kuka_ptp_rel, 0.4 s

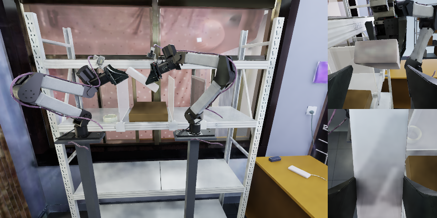R joints 47 53 61 -35 -38 -19, 117 -47 303, 3 93 -37, 100 -2 1, 62. L joints -37 37 15 58 42 -19, 114 73 342, 8 -89 44, -98 -14 -12, 86. Camera -778 -92 405, 96 -5 -29, -6 -100 0

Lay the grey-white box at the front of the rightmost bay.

R: PTP_REL {A1 -14.62, A2 -4.14, A3 2.19, A4 -26.21, A5 2.71, A6 -19.67}
R: GRIP(21.1)
L: PTP_REL {A1 -0.11, A2 -0.92, A3 -0.67, A4 0.32, A5 -0.03, A6 0.21}
L: GRIP(86.9)
